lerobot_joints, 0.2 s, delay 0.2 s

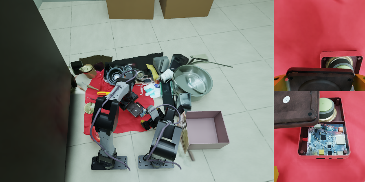R joints -21 83 18 5 -47 -50, 269 -102 37, 59 56 -58, 68 -73 -1, 94. L joints -17 109 80 -58 2 -61, 346 19 74, 4 -5 -100, 69 -72 6, 68. Camera -152 -36 997, 54 0 -84, -2 -100 -2
{"right_j1.pos": -21.0, "right_j2.pos": 82.7, "right_j3.pos": 18.0, "right_j4.pos": 4.9, "right_j5.pos": -46.8, "right_j6.pos": -50.3, "right_grip.pos": 100, "left_j1.pos": -16.9, "left_j2.pos": 108.9, "left_j3.pos": 80.0, "left_j4.pos": -58.0, "left_j5.pos": 2.4, "left_j6.pos": -60.7, "left_grip.pos": 73}

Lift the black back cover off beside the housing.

{"right_j1.pos": -17.8, "right_j2.pos": 88.0, "right_j3.pos": 17.7, "right_j4.pos": 13.4, "right_j5.pos": -44.9, "right_j6.pos": -46.4, "right_grip.pos": 100, "left_j1.pos": -11.1, "left_j2.pos": 100.1, "left_j3.pos": 62.7, "left_j4.pos": -44.5, "left_j5.pos": 6.7, "left_j6.pos": -54.0, "left_grip.pos": 67}
